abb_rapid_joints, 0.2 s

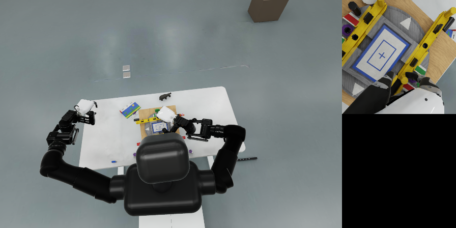R joints 73 -28 7 102 -105 7 -23, 422 8 141, 20 33 -92, 64 67 38, 21, tips -3 144 197, -3 169 212, -20 118 166, -41 123 160, -62 131 156. L joints -97 67 34 -67 76 5 -19, 512 415 174, 27 -25 -93, 92 -20 32, 31, tips 13 117 202, 14 168 216, 27 115 170, 49 119 164, 70 124 158. Camera -108 -35 1151, 49 -3 -87, -8 -100 -1
T_ROB_R: MoveAbsJ [72.5,-28.1,7.2,102.4,-105.1,7.2,-23.2], vmax, fine, tool0;
T_ROB_R: g_MoveTo 21.4;
T_ROB_R: Set_thumb [-3.3,144.4,196.7];
T_ROB_R: Set_index [-3.1,169.2,211.5];
T_ROB_R: Set_middle [-19.5,118.0,166.2];
T_ROB_R: Set_ring [-41.2,123.4,160.2];
T_ROB_R: Set_little [-62.4,131.0,156.1];
T_ROB_L: MoveAbsJ [-96.7,66.7,33.9,-66.8,75.8,4.7,-18.8], vmax, fine, tool0;
T_ROB_L: g_MoveTo 30.9;
T_ROB_L: Set_thumb [13.2,116.7,201.9];
T_ROB_L: Set_index [14.2,167.9,215.7];
T_ROB_L: Set_middle [26.8,115.4,169.8];
T_ROB_L: Set_ring [48.8,119.4,163.8];
T_ROB_L: Set_little [70.2,124.5,157.8];

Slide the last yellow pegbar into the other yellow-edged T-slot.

T_ROB_R: MoveAbsJ [72.3,-29.4,7.2,102.7,-105.3,6.9,-22.3], vmax, fine, tool0;
T_ROB_R: g_MoveTo 26.6;
T_ROB_R: Set_thumb [-3.3,144.8,196.4];
T_ROB_R: Set_index [-3.1,169.1,211.5];
T_ROB_R: Set_middle [-19.5,118.0,166.1];
T_ROB_L: g_MoveTo 30.3;
T_ROB_L: Set_thumb [13.2,116.4,202.0];
T_ROB_L: Set_index [14.2,168.6,215.7];
T_ROB_L: Set_ring [48.7,119.4,163.7];
